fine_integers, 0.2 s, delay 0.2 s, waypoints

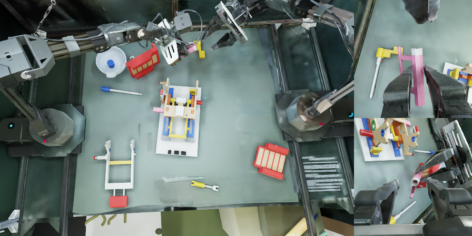R 231 -108 189, -26 77 -59, 33 64 69, 43. L 230 -35 149, 13 -68 -72, -98 -21 2, 16. Camera -204 20 861, 26 -1 -97, -6 -100 -1
23126,-10761,18948,-2761,-24864,-11533,4283,23025,-3473,14897,19801,-15895,7747,1627

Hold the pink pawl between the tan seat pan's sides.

23841,-11199,20411,-6039,-25002,-9121,4406,23027,-3513,14962,19713,-15962,7809,0
